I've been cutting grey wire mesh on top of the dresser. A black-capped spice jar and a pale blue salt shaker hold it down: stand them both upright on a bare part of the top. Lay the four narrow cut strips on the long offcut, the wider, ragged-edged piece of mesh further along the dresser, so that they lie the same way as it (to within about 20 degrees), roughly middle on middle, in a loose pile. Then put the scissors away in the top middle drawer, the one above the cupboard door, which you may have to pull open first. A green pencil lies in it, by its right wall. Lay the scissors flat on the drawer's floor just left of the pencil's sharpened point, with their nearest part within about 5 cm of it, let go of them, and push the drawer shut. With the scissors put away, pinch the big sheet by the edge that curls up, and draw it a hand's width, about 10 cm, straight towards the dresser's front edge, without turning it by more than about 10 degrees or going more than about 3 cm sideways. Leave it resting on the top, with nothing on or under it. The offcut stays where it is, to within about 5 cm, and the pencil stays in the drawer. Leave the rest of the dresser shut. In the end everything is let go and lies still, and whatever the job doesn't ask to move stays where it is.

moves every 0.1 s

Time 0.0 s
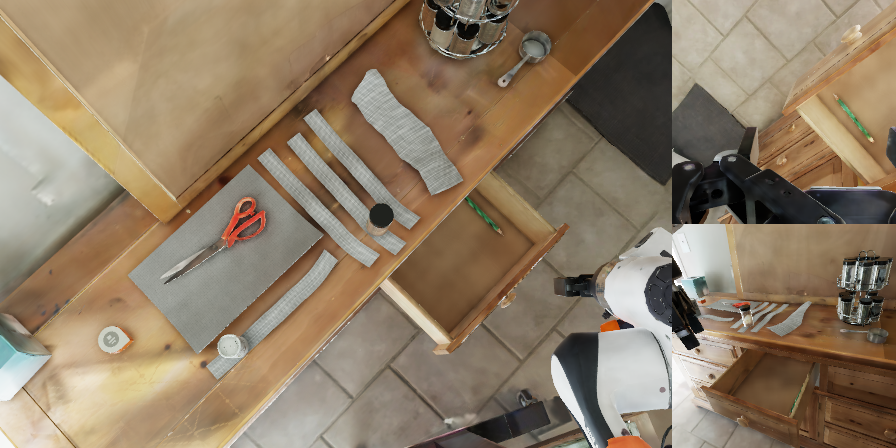C576 R603751288517597519402517498087e593652162

R487502505501497501486
R474503509501495502486
R451506517502490504488
R433508524504487506500
R422510529504485507500
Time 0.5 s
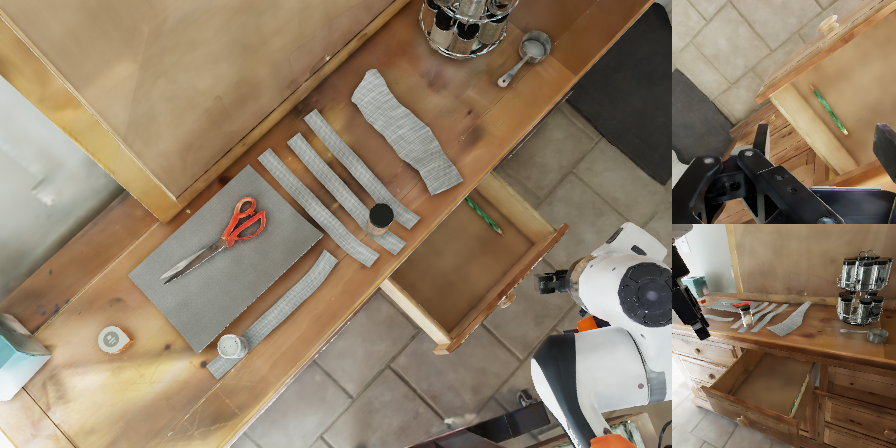C576 R591752291512597522402515489073e594651165

R418510531504484507500
R418510532504484507500
R418509534503483507500
R418509535503483507500
R418509537503483507500
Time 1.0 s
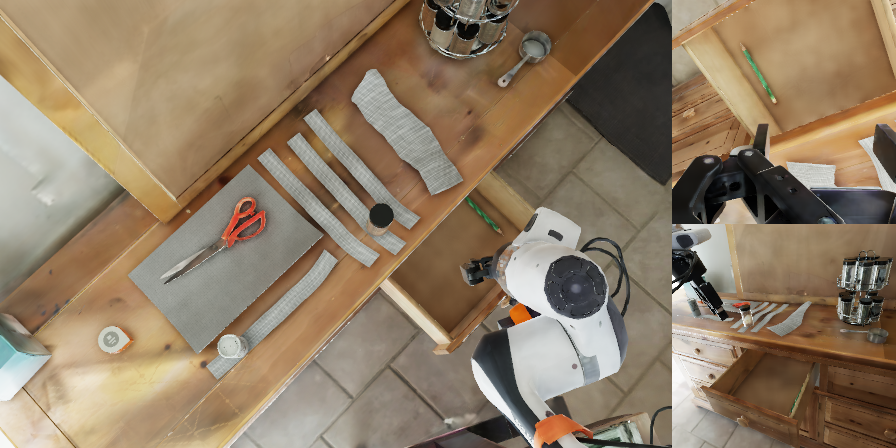C576 R563756299500596528404509472073e594648176

R417509537503483507500
R417510537504482507500
R417510537504483507500
R418510537504483507500
R431508533503486505500
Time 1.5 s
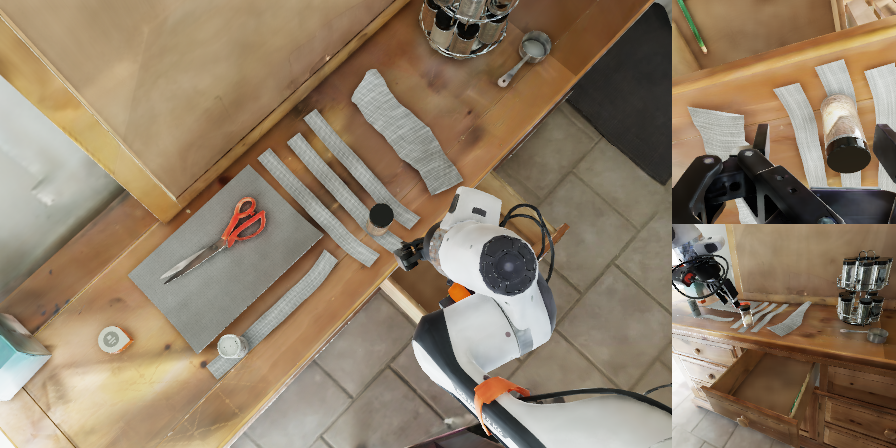C576 R534759309486594531412503453073e588647193

R442506529502488504500
R463503522502492503500
R478500516502495503500
R488498511501497502500
R492497507
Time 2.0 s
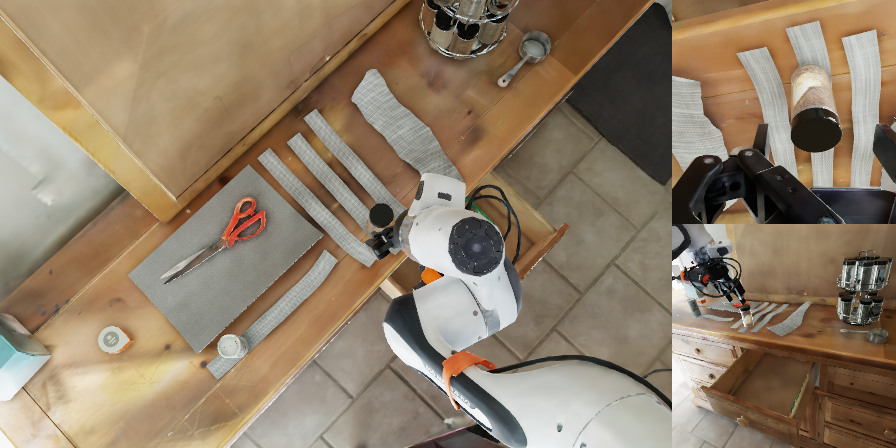C576 R521762314481593531417501445073e582649203

R493496506
R494496505
R495497504
R496499502
R497500501
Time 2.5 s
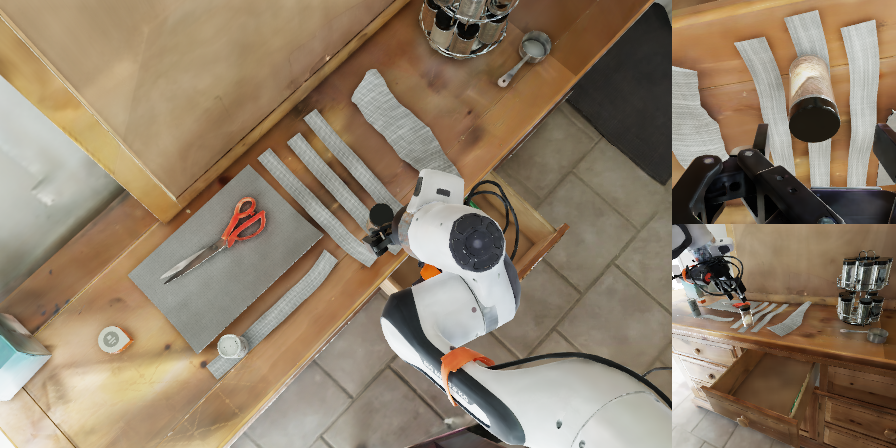C576 R520761316479593531417501444073e582649204

hold
hold
hold
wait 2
R498511503
R495522507
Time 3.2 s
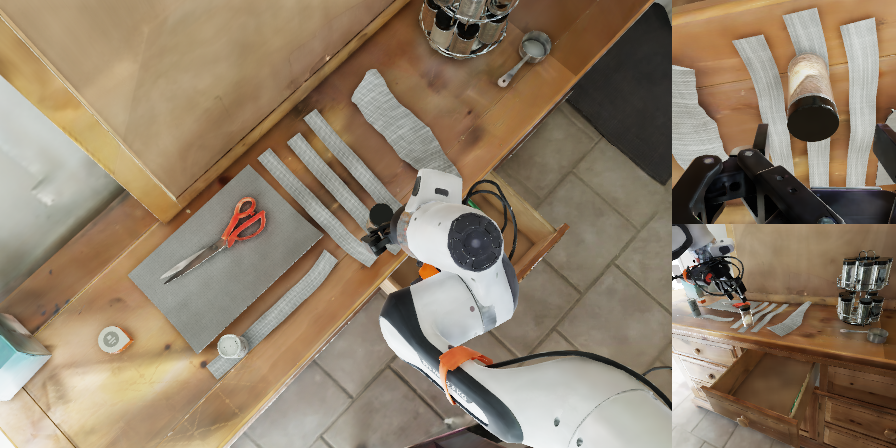C576 R519761316479593531418500443073e581650205

R492534510
R490542512
R491537512
R492530511
R493523510
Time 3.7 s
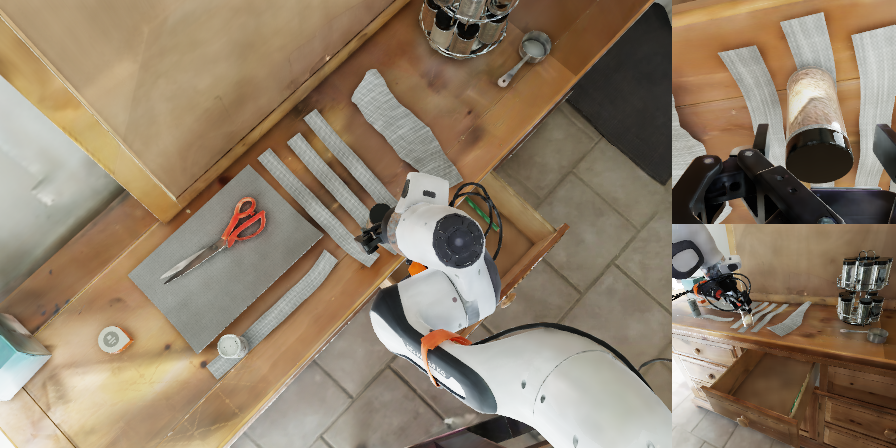C576 R517774319479593531418500443073e577653214

R494518509
R495511506501500500460
R497505504501500500460
R498501502500500500460
R499499501500500500460
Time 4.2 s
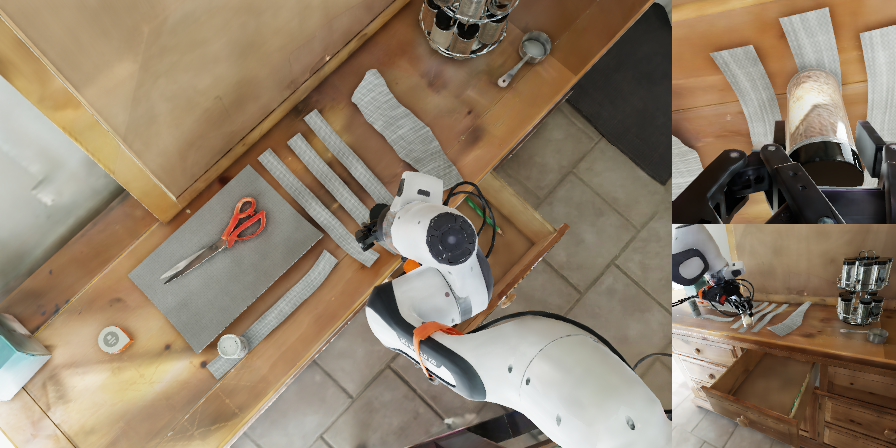C576 R516778321479593531418500443047e574655218

R499499501500500500460
R500499500500500500460
R500500500500500500460
R500499500500500500460
hold
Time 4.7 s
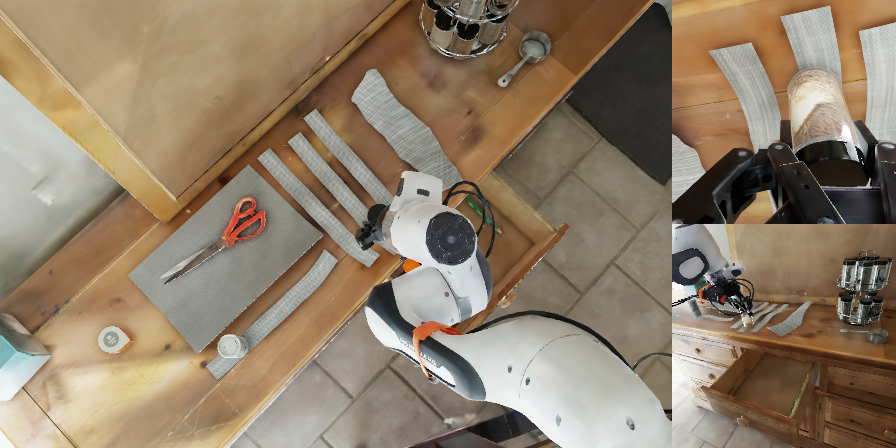C576 R515778321479593531418500443043e574655218

hold
hold
hold
R501485499
R502470499
R497452491
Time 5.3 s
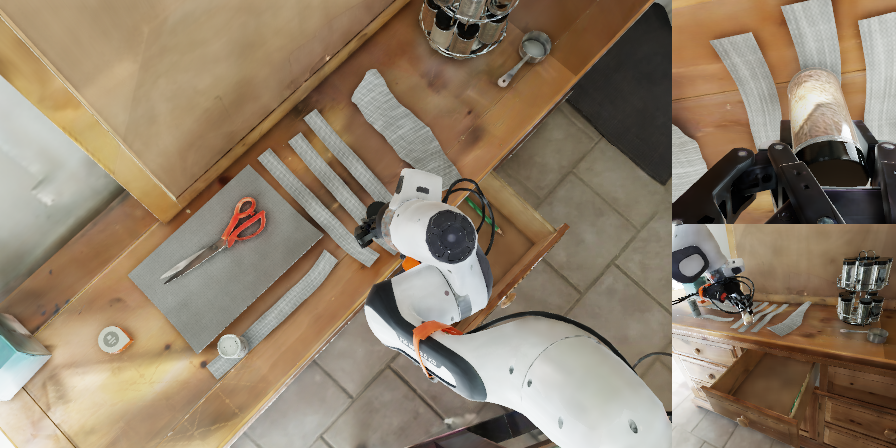C576 R514775322478592532418500443043e575654217

R494438482499499499490
R479442461499494499490
R467452444499490499490
R457466430499488499490
R454477422499487498490
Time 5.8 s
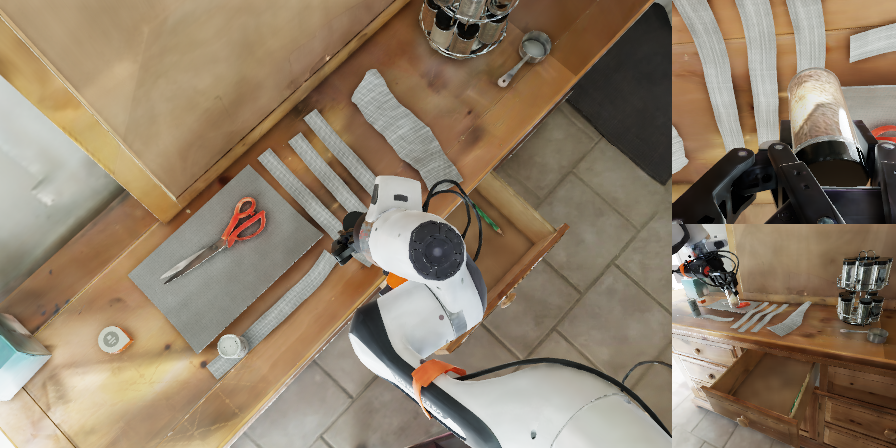C576 R501756309474592530425501434043e579649204

R455482420498487499490
R456483422499487499490
R457485424499487499490
R457486425499488499490
R457489425498488499490
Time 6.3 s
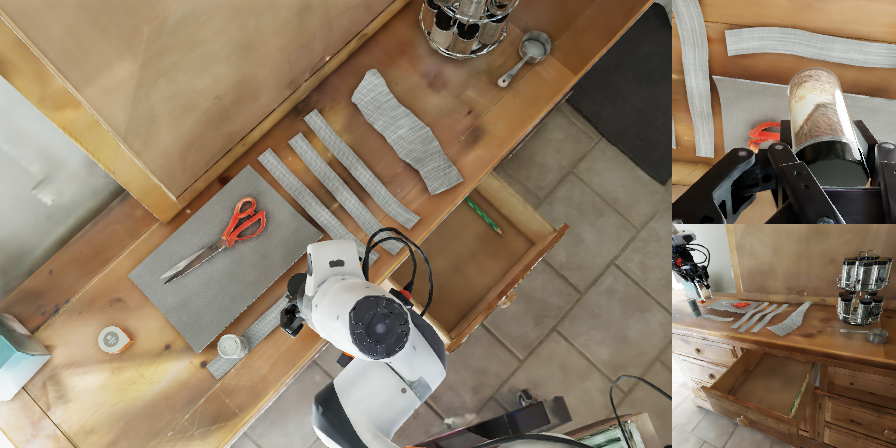C576 R479750282469592524440501420043e580648194

R456492425498488499490
R456496426498488499490
R454498428499488499490
R453500430499488499490
R451501432499488499490
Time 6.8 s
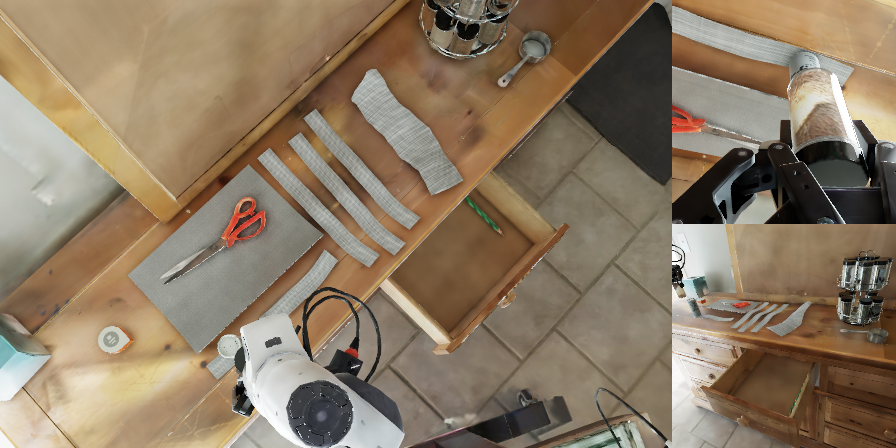C576 R460749253465592518457501410043e579648190

R448505434499487499490
R446508436499487498490
R453523449499489498490
R461536460500492498490
R474551479500496498490
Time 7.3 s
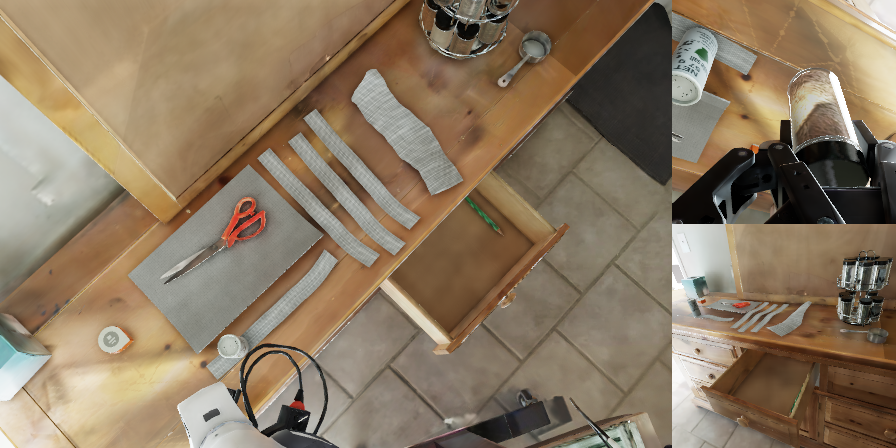C576 R444754230464593511473501404043e571650193

R483561492
R490556499
R494549502
R497535502
R499525501
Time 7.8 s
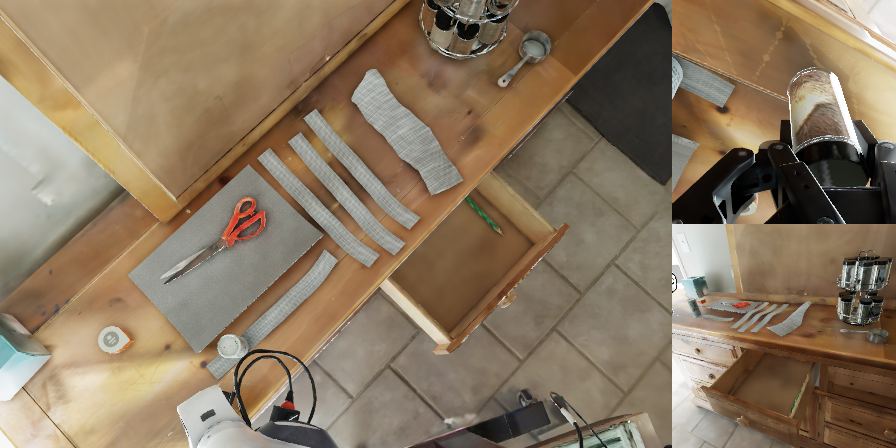C576 R441773229465593509474500403043e561654203

R499518501
R500515500
R500511501
R501507501
R501504501
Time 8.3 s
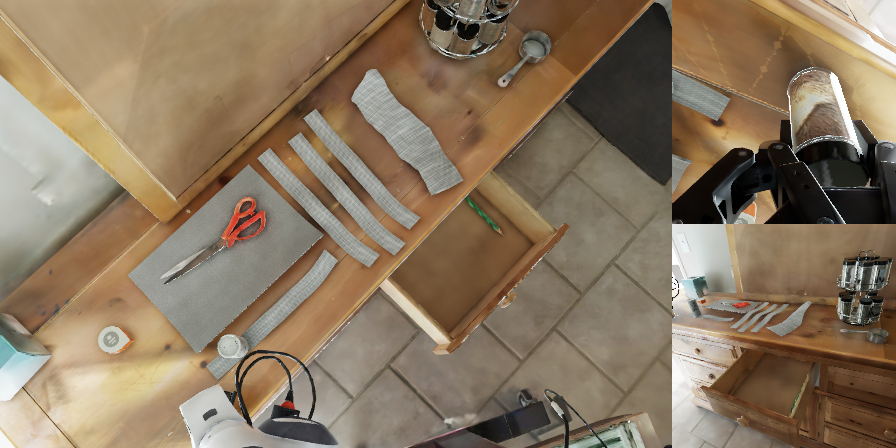C576 R440777229465593509474500403043e558656205

R501502501
hold
hold
hold
hold
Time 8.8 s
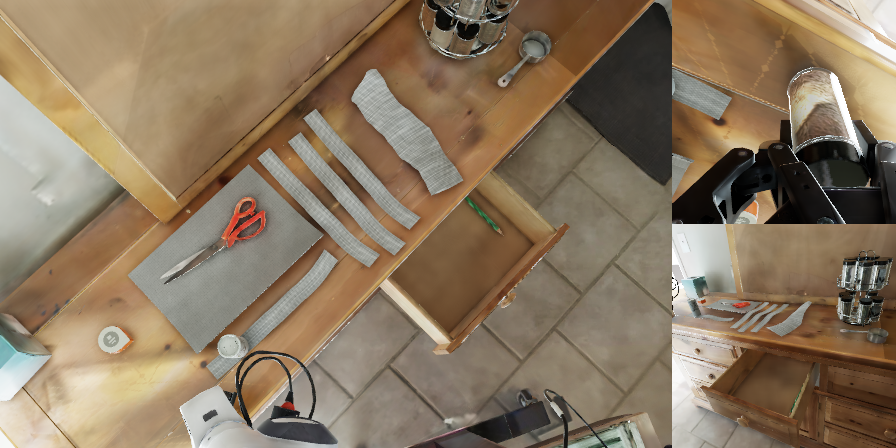C576 R440777229464593511473501404043e558656205

R502501500
R502501500
R502500500
hold
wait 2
R501499500500500500524
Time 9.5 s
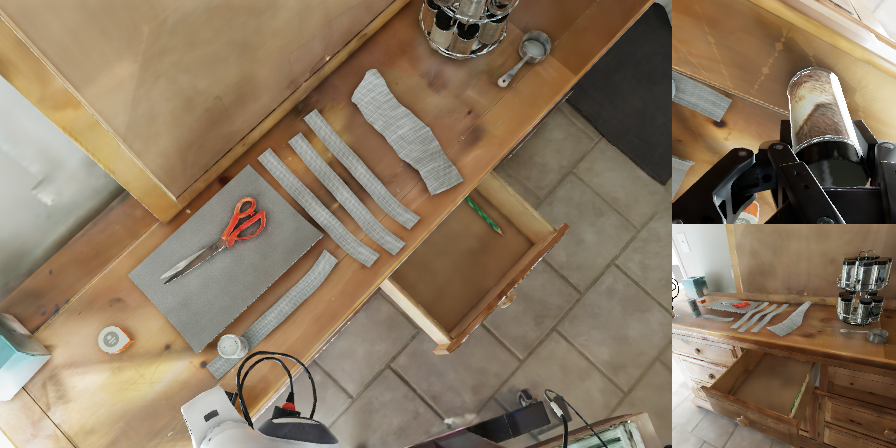C576 R440778229464593511473501404043e557656205

R501499500500500500524
R501499500500500500524
R501499500500500500517
R501499500500500500509
hold
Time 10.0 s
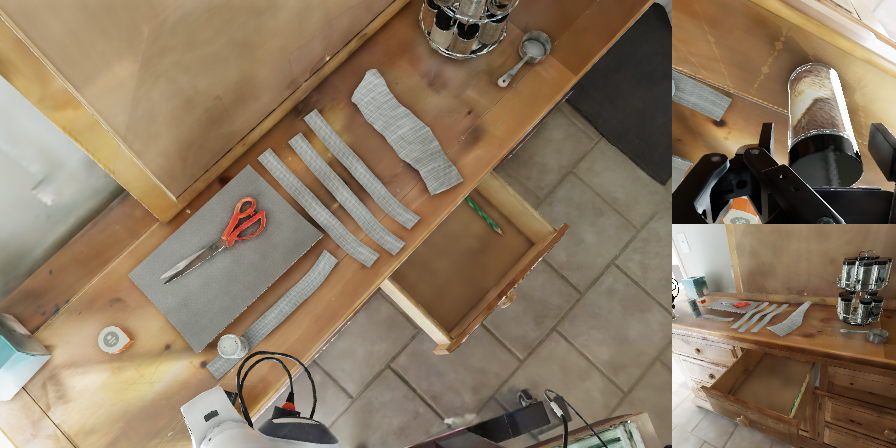C576 R440777229464593511473501404067e558655204

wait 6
R506487498
R511474497
R520454497
R528440498
R535448521501502499506
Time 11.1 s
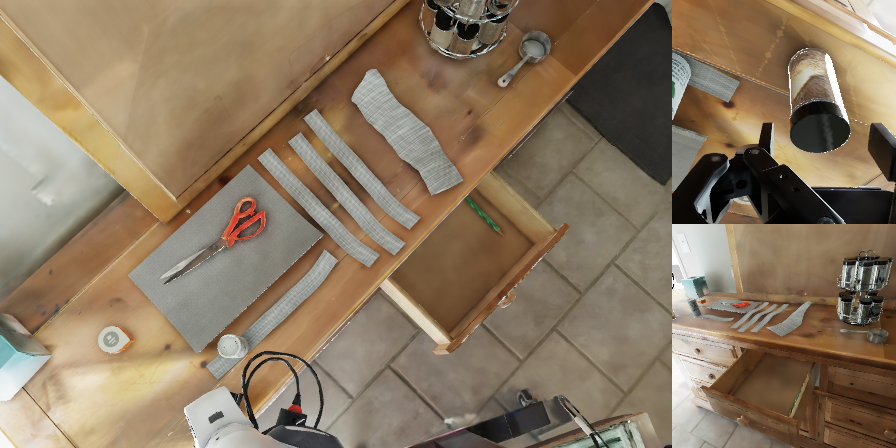C576 R443765229462592511471499404068e565652199

R538462543502505499506
R537485563501507500500
R533502573500508500500
R524510565499507500500
R515510553499505501500
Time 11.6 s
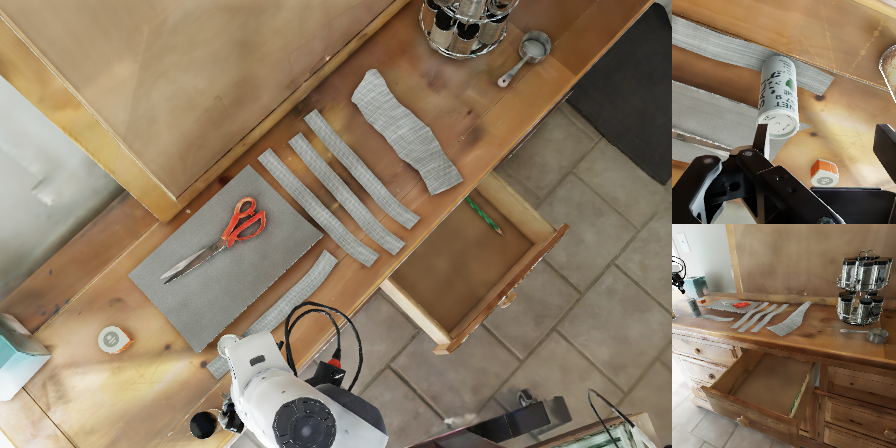C576 R457758252464591518460502408073e574649195

R503508529
R496506512
R492504502
R491502500
R491502500
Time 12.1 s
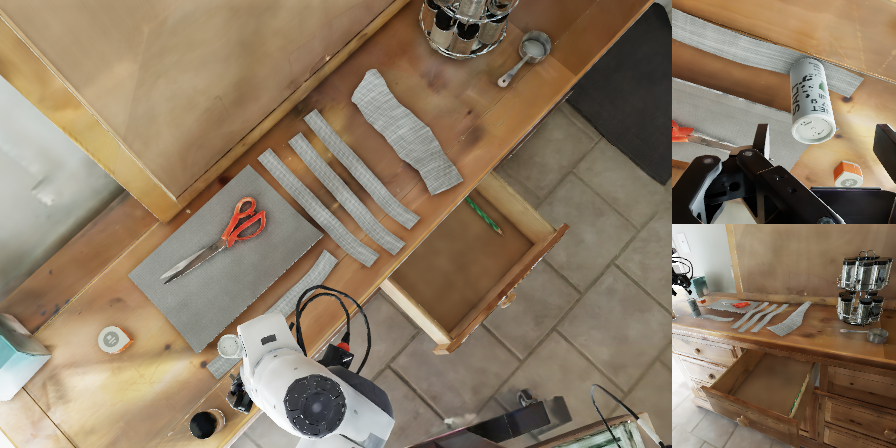C576 R459760258464591519458502409073e573649196

R491502500
R491502500
R492502500
R493501500
R496500499
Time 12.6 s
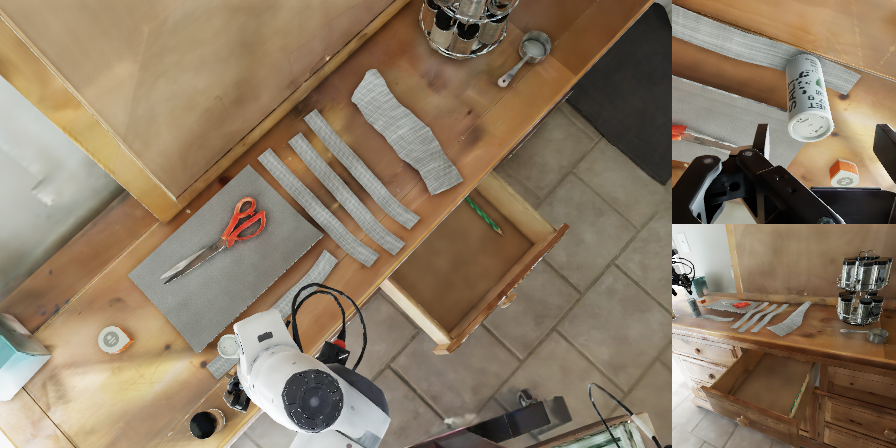C576 R457760258462591517460500408073e572650198

R498500499
hold
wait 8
R497510503
R492522505
R487534508
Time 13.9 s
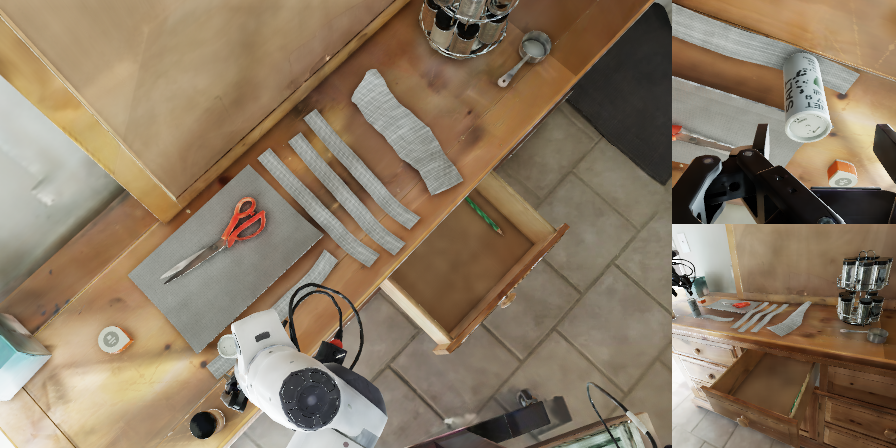C576 R456762258462591516460500408073e570651200

R484543510
R483540511
R484533511
R485526510
R486521509
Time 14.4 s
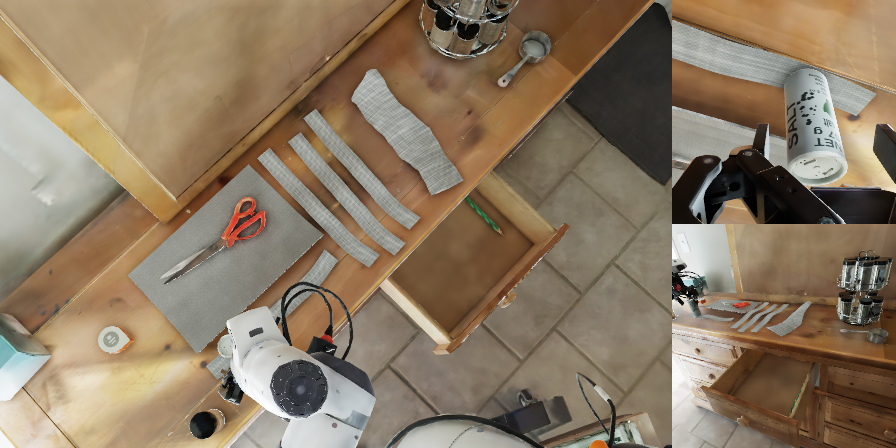C576 R452775260462591516461500408073e563654209

R490514507501501500460
R492508505501501500460
R495504505501501500460
R496502504501501500460
R497501504501501500460
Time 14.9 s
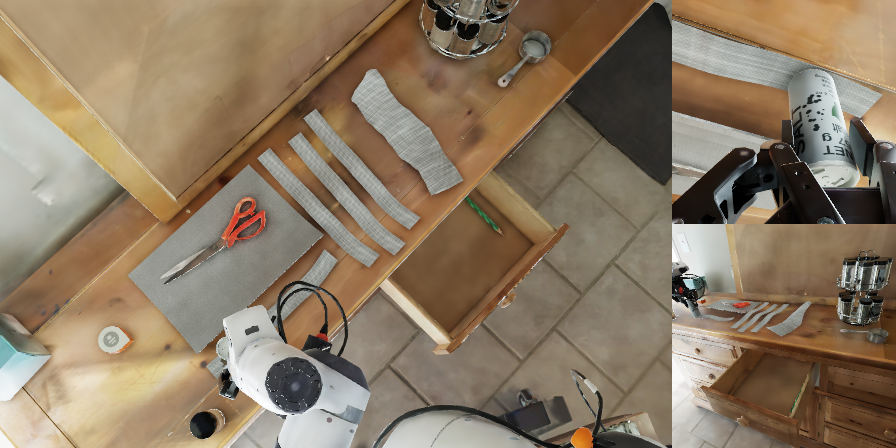C576 R450777260462591516461500408041e561656211

R498502504501501500460
R498502503501501499460
R498503503500501500460
R499503502500500500460
R500503501
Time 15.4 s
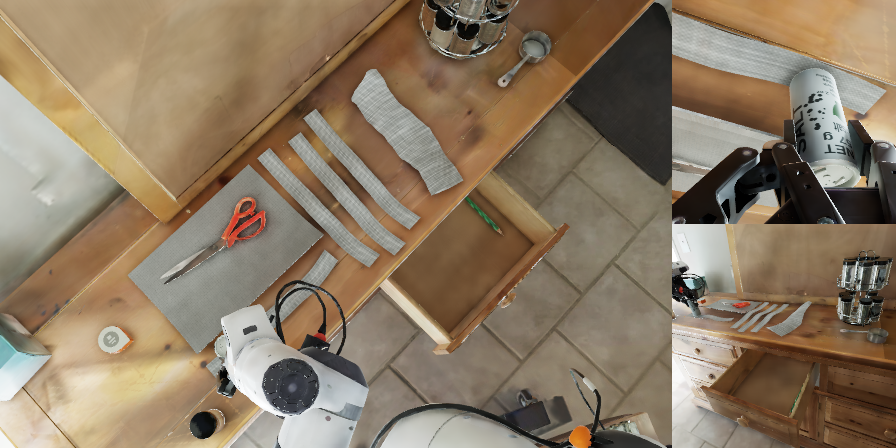C576 R450777261462591517460500408039e560656211

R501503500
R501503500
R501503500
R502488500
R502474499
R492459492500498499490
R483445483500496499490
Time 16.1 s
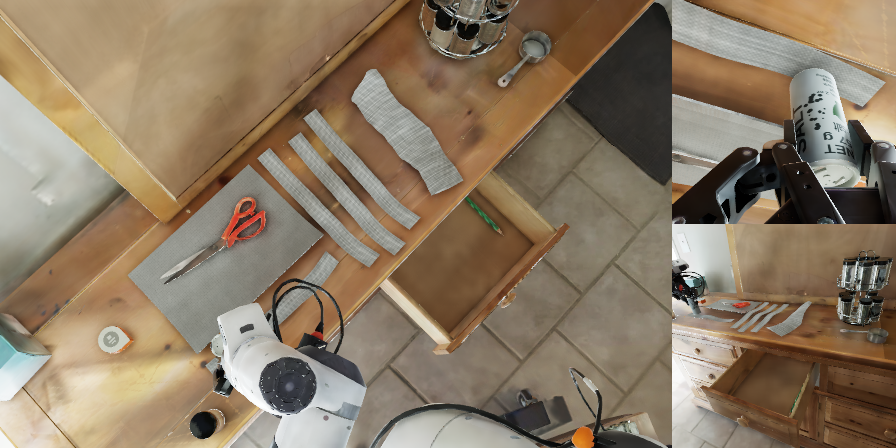C576 R448773261462591517460501408039e560656211

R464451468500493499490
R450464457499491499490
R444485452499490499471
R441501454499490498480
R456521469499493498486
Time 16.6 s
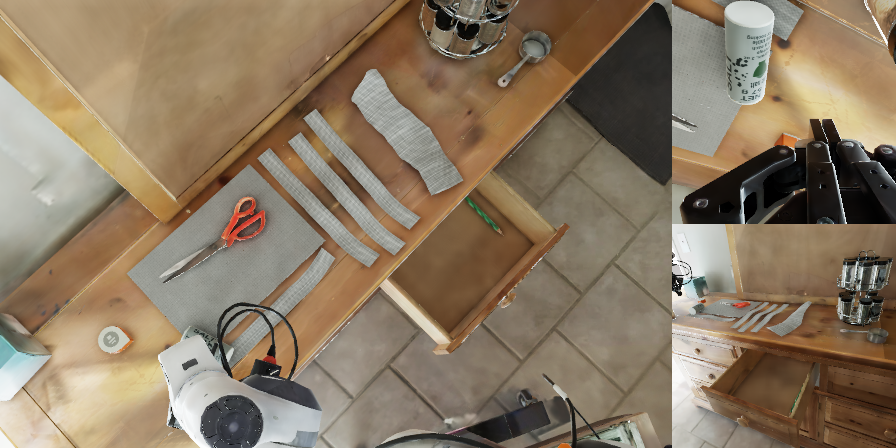C576 R430765246460591513471501404001e557657209

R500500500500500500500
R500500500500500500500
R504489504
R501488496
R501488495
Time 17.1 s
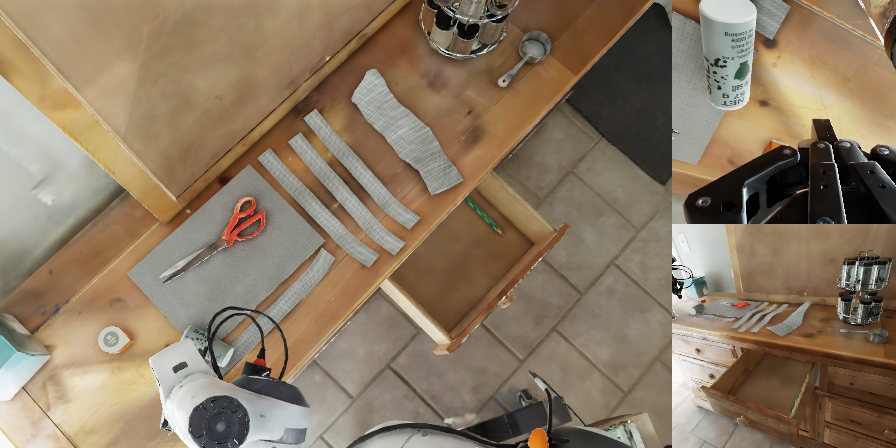C576 R428769246460591512472500404000e553660211

R501488495
R505487507495501494540
R508487518489502488540
R514486537479504478540
R513487548473505473540
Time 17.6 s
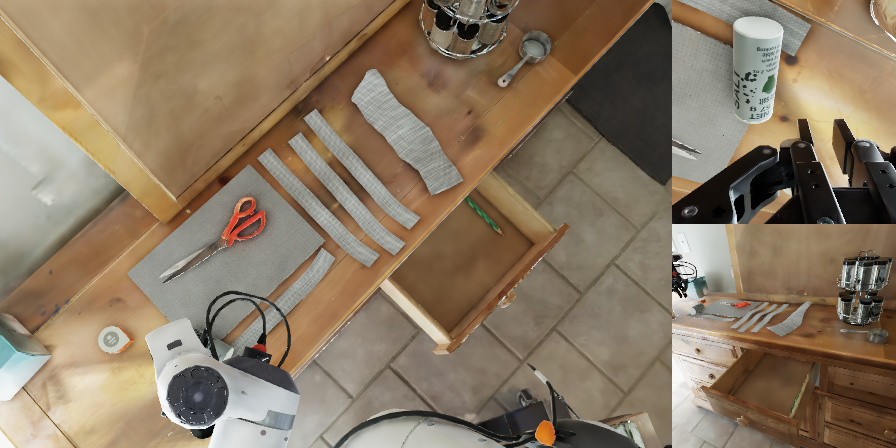C576 R433767253475597506466497406024e553661214

R506490539476503479540
R498493531476502483536
R496498523477502484527
R494497510482500489519
R490495502487499495510
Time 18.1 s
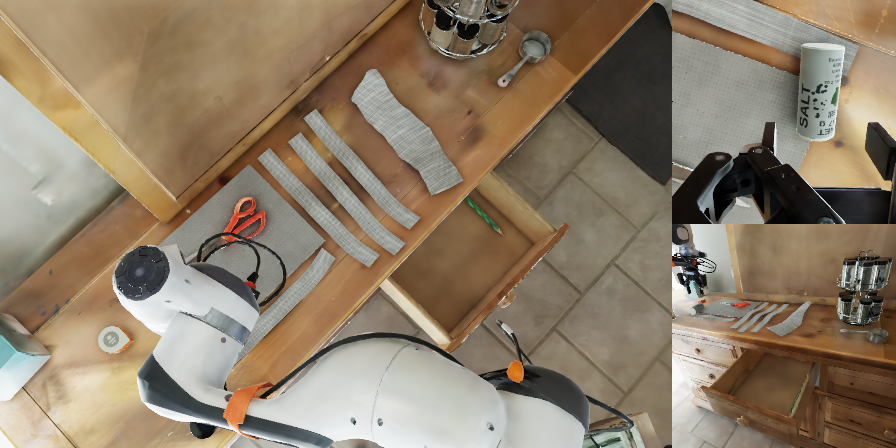C576 R437767268498599486458487410064e545673227

R489493494491498499500
R492490489493498501500
R494487486494497501500
R496487486495497501500
R497489489496498501500
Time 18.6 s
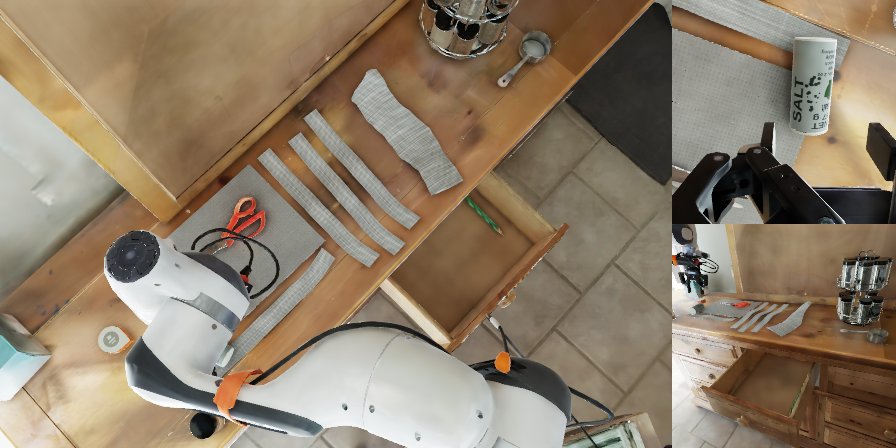C576 R435766267499598481458482411065e542677229

R499494494
R501498497
R502500500
R502501500
R502501501
R502500501
R502500501
R502501501
R502500501
R502500500
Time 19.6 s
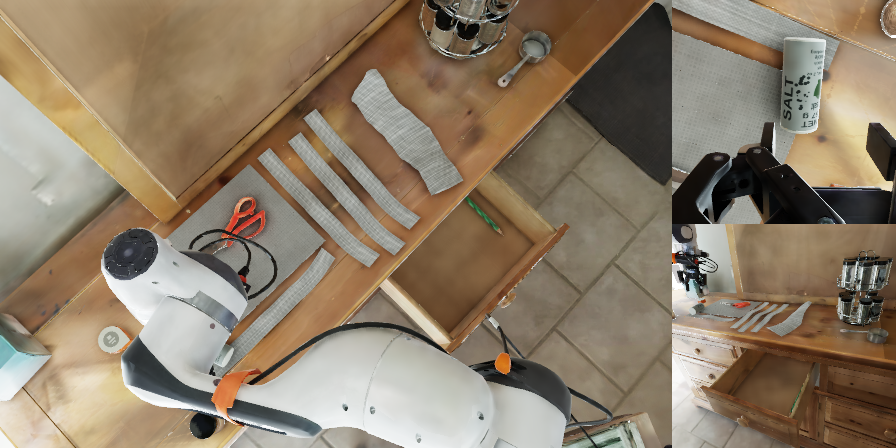C576 R434765266499598479459480411065e542677229

hold
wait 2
R501516497
R502531495501500501500
R500546494502500503500
R499555494502500504500
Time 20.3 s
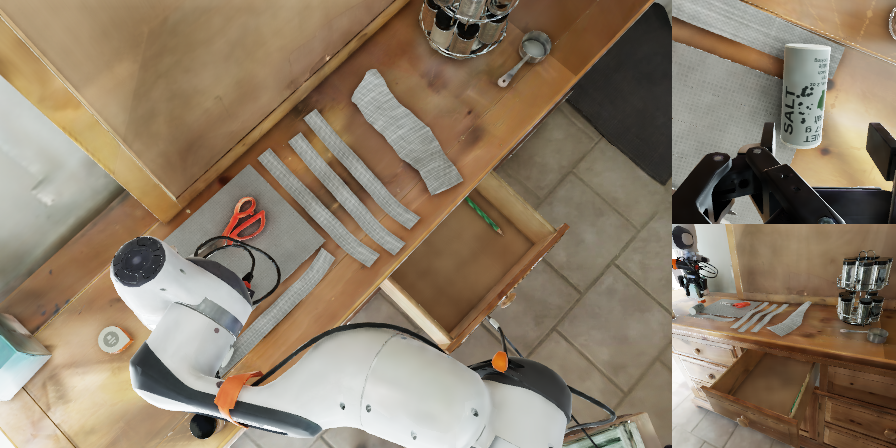C576 R435773264498598479459480411065e542677229

R499549495502500504500
R498539498502500503500
R497528500502500502500
R496521501503500502500
R495514503503500502460
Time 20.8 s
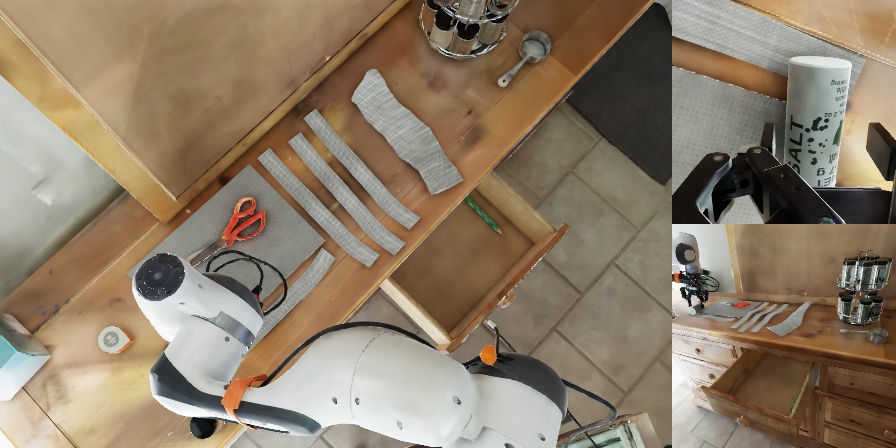C576 R436785261497598478459479411064e541679231

R495509504503500502460
R495506505503500501460
R495504505503500501460
R495504505503500501460
R495504505503500501460
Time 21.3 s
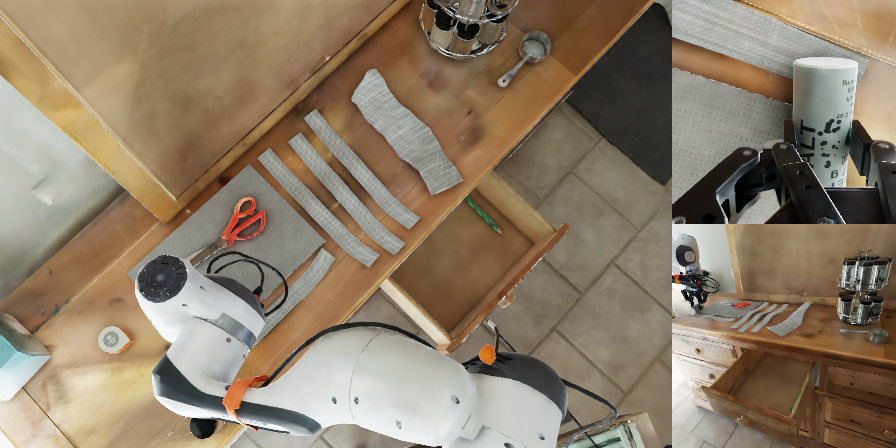C576 R436786261496598479459479411039e541679231

R495504504502500501460
R496504503502499500460
R497503502
R498503502
R498503502
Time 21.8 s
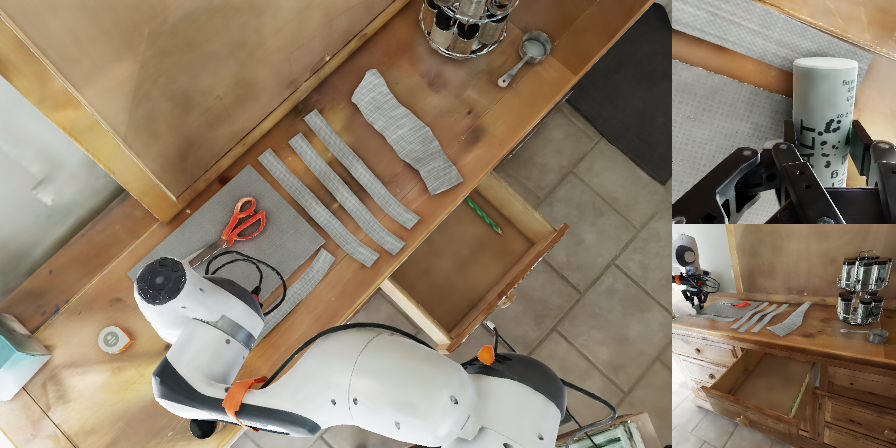C576 R435786262496598480460480411039e541679230

R498503502
R498493501
R499482501
R499465501
R501448501
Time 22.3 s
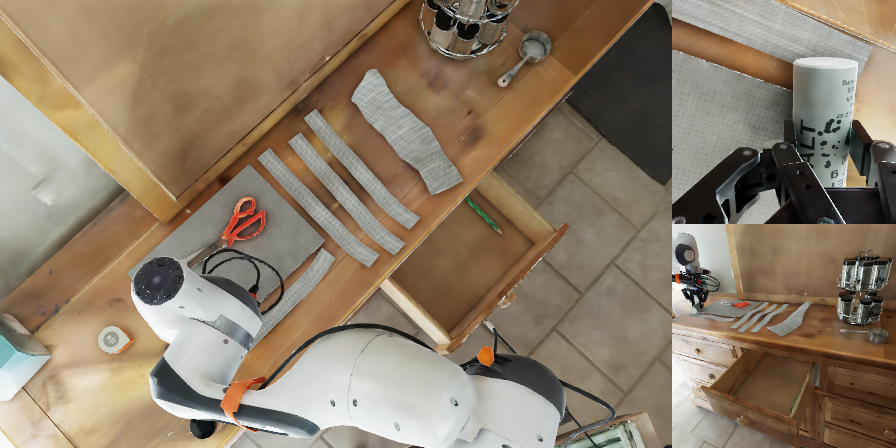C576 R434784263495598481460481410039e542678230

R517440508502501503490
R531438515504501507490
R555452528506502512490
R573467536508502517490
R586481540509502520490
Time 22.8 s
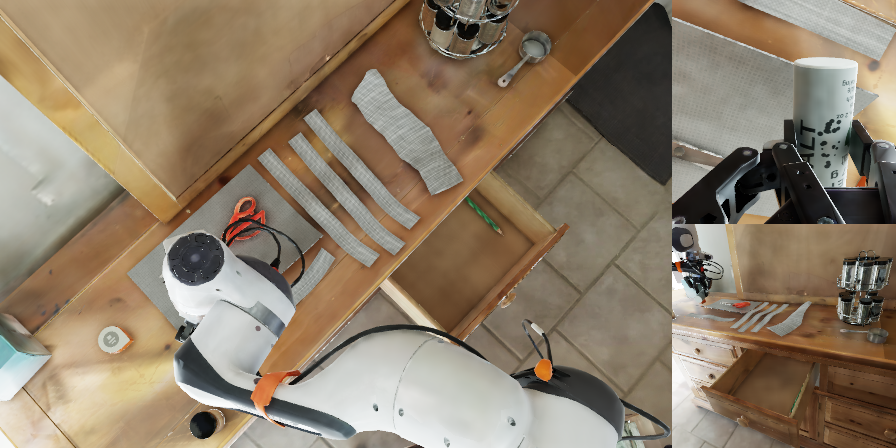C576 R439769275483598490461484409039e551668227

R593489539510502521490
R594491536511502521490
R592490534513503520490
R590489535514503520490
R584489534514503519490
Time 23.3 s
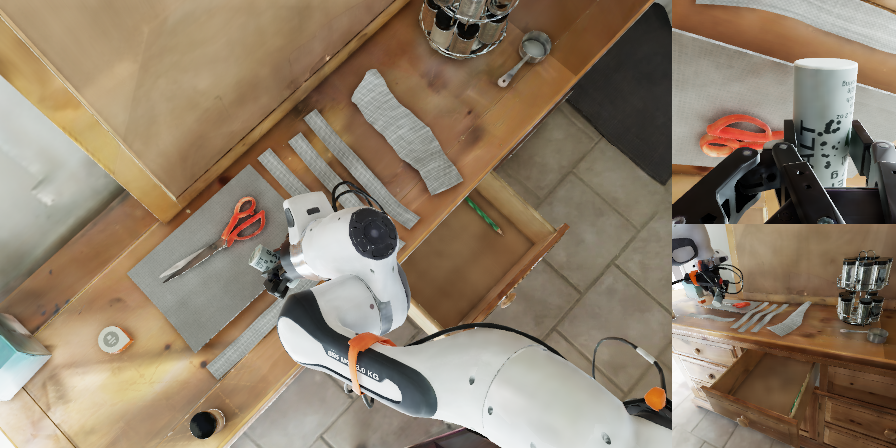C576 R471767298453588505462485409039e571656220

R563491520511501513490
R558491521511501513490
R538491511508500509490
R544490519509501513490
R532490513507500510490
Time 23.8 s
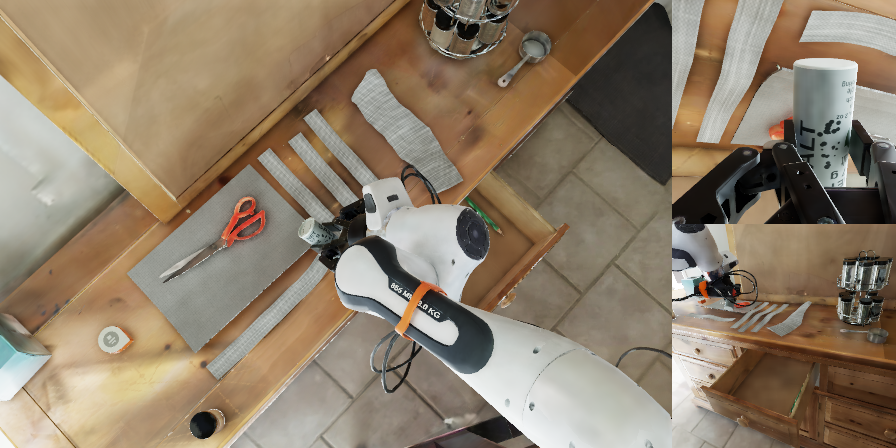C576 R489766309441579515462489408039e577653216

R543489523509501514490
R552488530511500517490
R561486538513500521490
R568485545514501523490
R568484550515501525490
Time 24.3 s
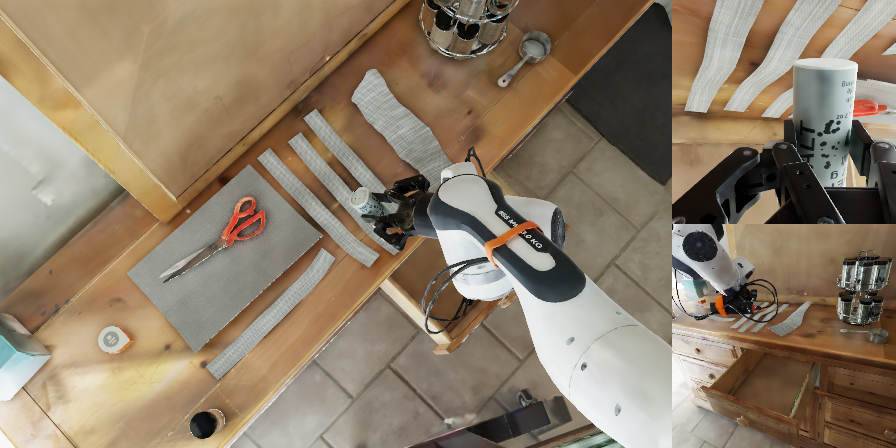C576 R514765324427562528460494408039e585654220

R565484552515501526490
R561484555516501526490
R559483559517502527490
R558482562517502527490
R559481564518502527490
